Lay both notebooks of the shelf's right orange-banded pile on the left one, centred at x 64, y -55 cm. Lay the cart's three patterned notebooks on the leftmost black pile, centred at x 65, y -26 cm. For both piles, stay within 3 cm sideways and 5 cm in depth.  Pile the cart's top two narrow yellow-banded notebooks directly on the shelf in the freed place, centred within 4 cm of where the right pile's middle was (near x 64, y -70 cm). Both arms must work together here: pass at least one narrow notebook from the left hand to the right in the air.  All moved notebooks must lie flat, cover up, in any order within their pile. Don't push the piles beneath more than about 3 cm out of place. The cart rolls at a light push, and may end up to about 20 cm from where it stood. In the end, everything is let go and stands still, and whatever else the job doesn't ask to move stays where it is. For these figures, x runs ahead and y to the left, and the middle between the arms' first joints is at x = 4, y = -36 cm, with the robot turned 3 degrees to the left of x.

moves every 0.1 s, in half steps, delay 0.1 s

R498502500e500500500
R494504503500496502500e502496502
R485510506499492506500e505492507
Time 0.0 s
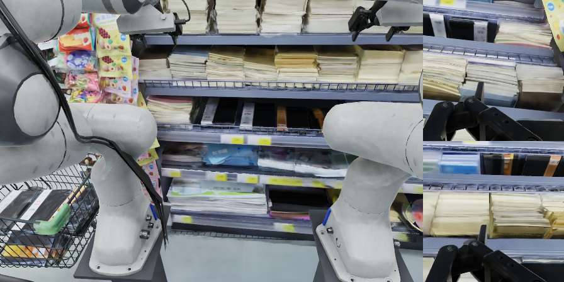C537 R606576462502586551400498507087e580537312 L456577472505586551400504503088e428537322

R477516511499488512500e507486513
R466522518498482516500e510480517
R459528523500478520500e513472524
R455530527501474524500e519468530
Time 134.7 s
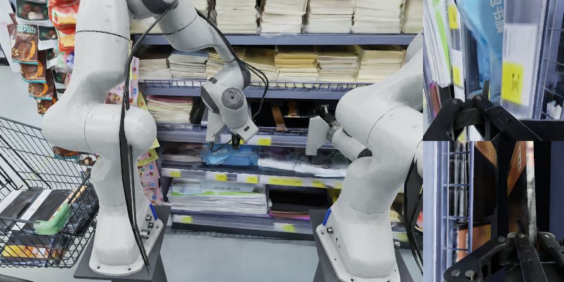C537 R588658502480516597501401517008e636538409 L515682497507582557510442581075e453534439

R478500516502496500491 L486468496
R480502518 L487454494
R480504520500496500491 L485440490
R481506522 L488430484501494494500
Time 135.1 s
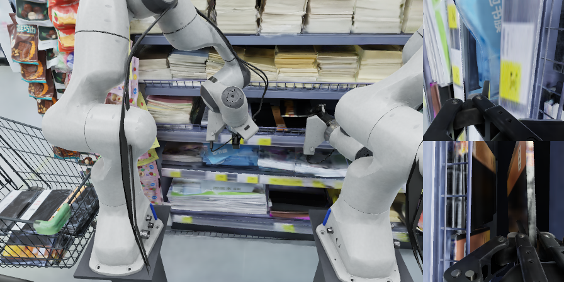C537 R586658503478516596500401516008e636538410 L516681497507582557510443581075e453534438

R479506522500496500491 L489426477501488488500
R486508518 L490426469502478480488
R490510513 L492428463503470472488
R497510510 L493432459504462466483
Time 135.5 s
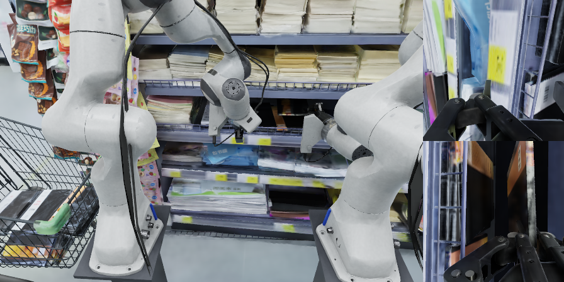C537 R583657505477515596501401516008e635538411 L519672496510581558503442581068e452529433

R499510506 L495434459504460462492
R499510506 L498442466505460460485
R499510506 L501450474505460460493
R500510504 L504464482503460460488
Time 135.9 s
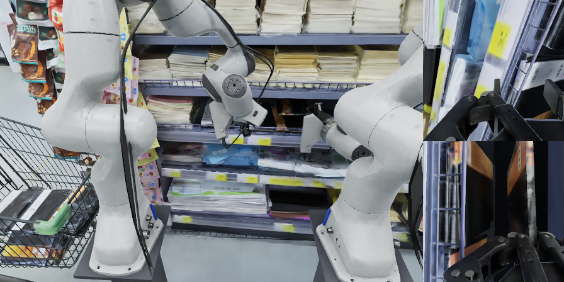C537 R583657506477515596501401515008e635538412 L522665492513579560481443580053e451525427

R498508504 L507474489501460460494
R498506502 L509482495499460458488
L512486497499462458493
L516488500499462458488
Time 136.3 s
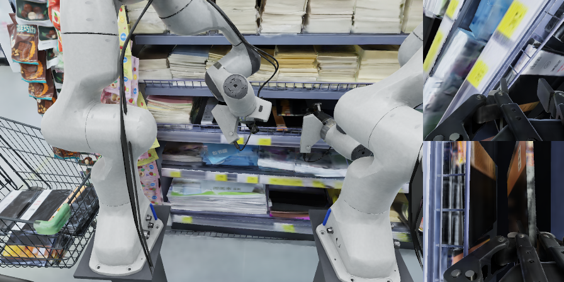C537 R583658506476516596501401517008e636540412 L527661489518576562457449575039e451523425

L522490503499462458493
L526494503497462455488
R502498498 L530496504497462455493
R502498498 L532498506495462455489
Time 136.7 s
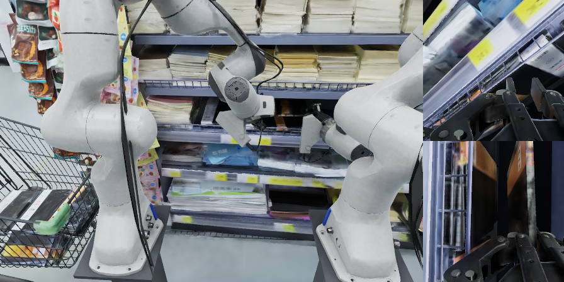C537 R582659506476516596500401516008e636540412 L531659489522573565436461566025e451523425

R502498498 L533500508495462455494
R502498498 L531500508495464457489
R502498498 L527500507497468461493
R502498498 L521502509498474466495
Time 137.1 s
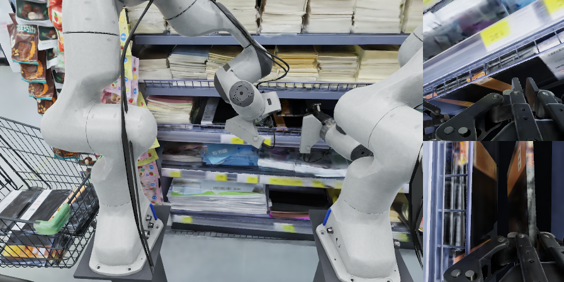C537 R582659506476516596500401516008e636540412 L538658488525569567418478553010e452525427

Re509502493 L513502508499480474500
Re509504493 L509502509499482478493
L509500509499482478493
L511498509499482476495
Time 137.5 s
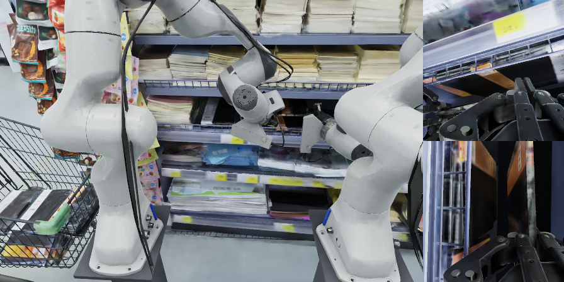C537 R583659507477516596500401517008e637540412 L541658488527567569412488546003e453526428

R496500498 L513498508499482476500
R494500497 L507500507498484480500
R496500498 L503502506500488486500
L497502508499492490500
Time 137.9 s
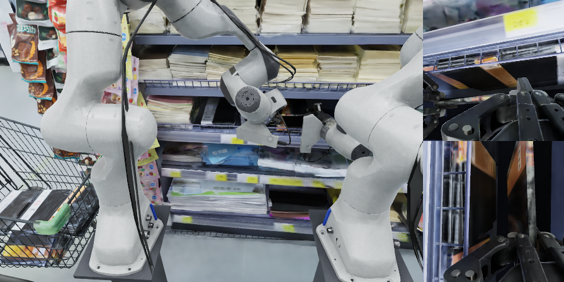C537 R583658507477516596500401516008e637540411 L544658488528566570408496540000e453527429

L495502507501494492500
L493502507501496492500
L493502507501496494500
L493502505501496494500
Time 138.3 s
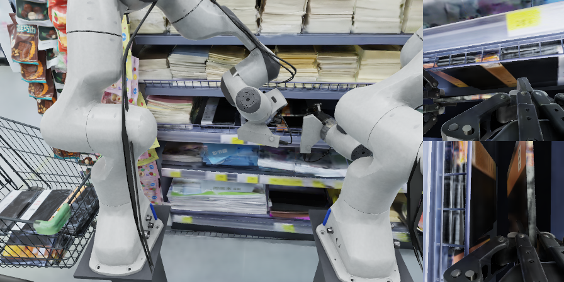C537 R583659506476516596500401516008e638541411 L544658489528565571408498538000e453527430

L494502501
hold
L496500498
L496500496
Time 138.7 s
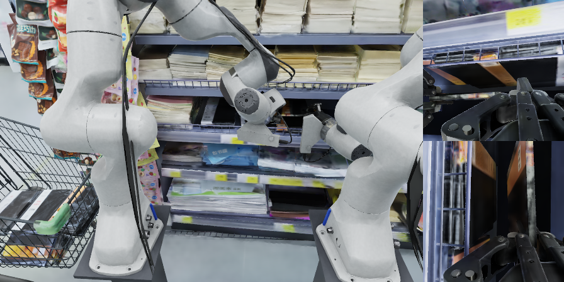C537 R583659506476516596500401516008e638541411 L544658490529564571407501537000e452528431

L496498498
L496498498
L496498498
L496498500
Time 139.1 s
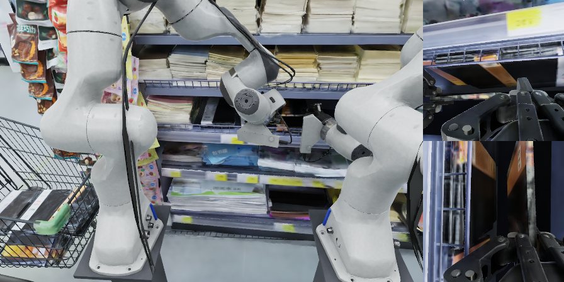C537 R583659506476516596500401516008e638541411 L543658489529564571407501537000e452528431

L498498500
L498496500
L498496500
L498496500
R500502502496500502491 L498496500
R500506502492500501491 L498496502
R501510506486500502491 L500496502
R507510509484502502491
R512510514481504504491
R514508518481506504491
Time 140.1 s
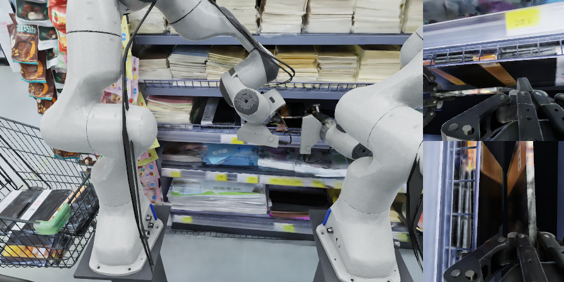C537 R581661505475521594499402521008e637540411 L543658489528564571407500537000e452528431

R514502516485506504491
R512500514489506505491
R513502512492504503491
R513502510494506503491
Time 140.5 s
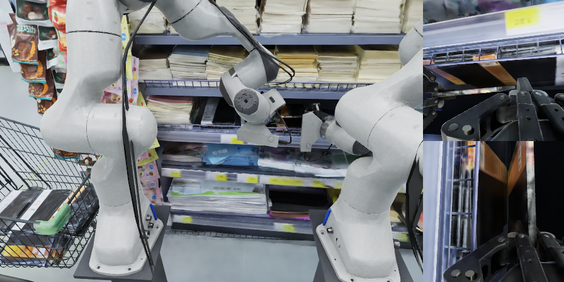C537 R581661506475525594500403525008e636538411 L543658490528564571407500537000e452527430

R511504509494506503491
R511502509496504504491
R505502507
R501500506
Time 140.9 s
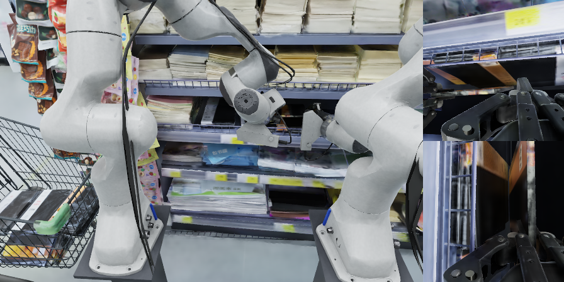C537 R582661507476526594502404527008e635538411 L543658490528564571407500537000e452527430

R498500504
R496500502
hold
hold
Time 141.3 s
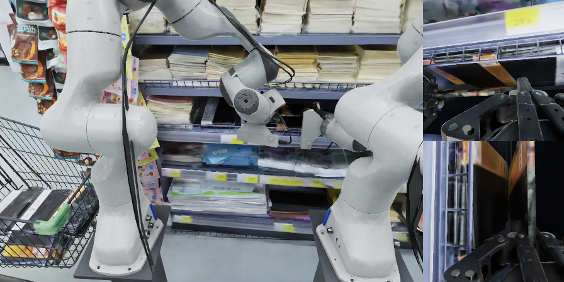C537 R583661508476527593502404528008e634537411 L543658490528564571407500537000e452527430

hold
hold
R507504495494500497514
R509506489488500497500
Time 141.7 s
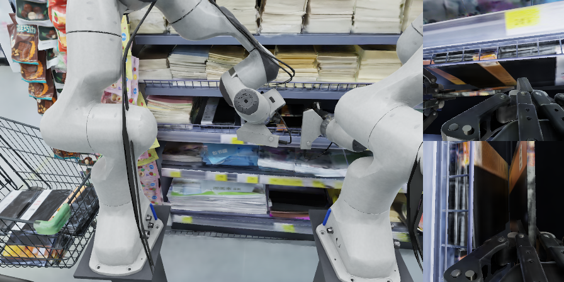C537 R583661508476527593502404528009e634537411 L543658490528564571407500537000e452527430

R513514475477498493512
R512516467469498492500
R511514455465496492500
R510510451465496490500
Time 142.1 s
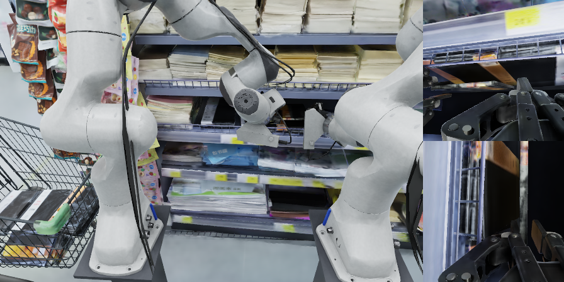C537 R585664505476537590500408538021e630533410 L543658490528564571407500537000e452527430

R512486435473496493512
R516464419481498494512
R512464429490500497509
R511476441495500495500e431448458
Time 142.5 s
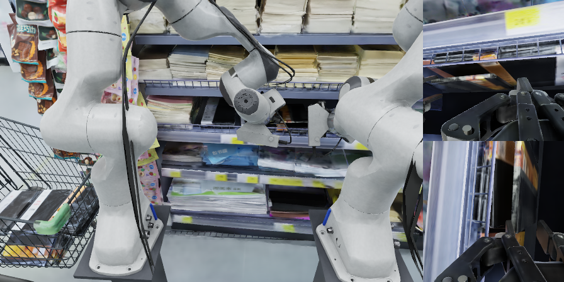C537 R586663499476549584498413550033e622526406 L543658490528564571407500537000e452527430

R505490458e454468476
R497496473
R492498483
R488500486
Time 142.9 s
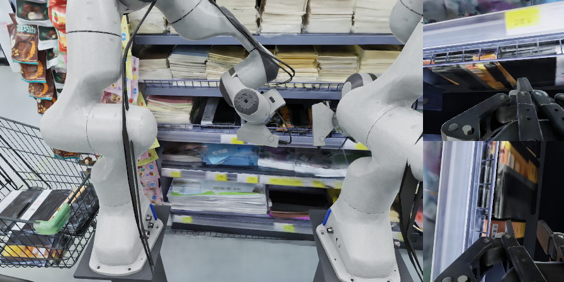C537 R589661494479551583496414552033e615520402 L543658490528564571407500537000e452527430

R489500489
R495498493
hold
R504498500
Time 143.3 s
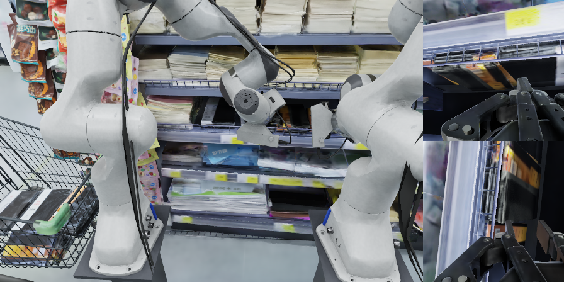C537 R587661493477551583496415552033e614520402 L543658489528564571407500537000e452527430

hold
hold
hold
hold
